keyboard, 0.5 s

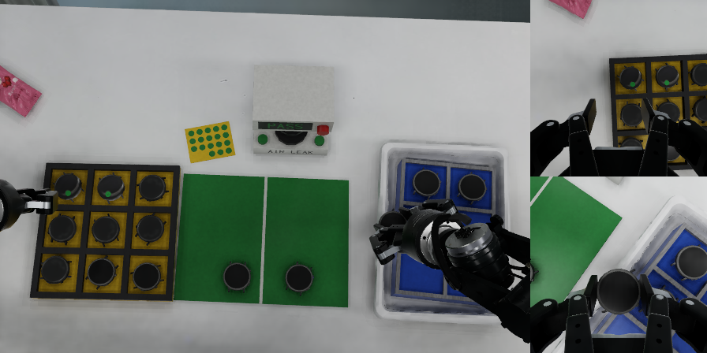R 199 998 221, -22 91 36, 85 -1 53, 46. L -367 975 261, 3 93 37, 100 0 -7, 57. Camera 1101, 0 96 28, 100 0 0

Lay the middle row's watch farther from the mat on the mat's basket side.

R> a112 f33 s3 e1 x18
